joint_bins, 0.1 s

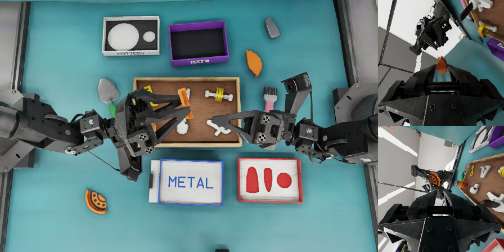R joints 17 9 60 34 -75 65, -17 -61 177, 25 97 4, 22 -1 -97, 19. L joints -12 8 50 -29 -65 153, 3 12 203, 26 -97 6, 73 15 -67, 35. Camera -128 -3 673, 20 0 -98, -2 -100 0

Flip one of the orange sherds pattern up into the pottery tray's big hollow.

124 129 125 125 130 129 72 128 128 128 128 128 128 0
